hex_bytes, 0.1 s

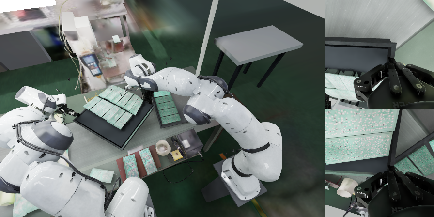R -89 842 671, 21 95 -23, 49 10 87, 3. L -575 843 563, 28 93 24, -86 13 49, 3. Camera 956, 0 81 59, 100 0 0

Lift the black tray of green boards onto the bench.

82280784E800800800FFF82981184A8047FF7F8FF7
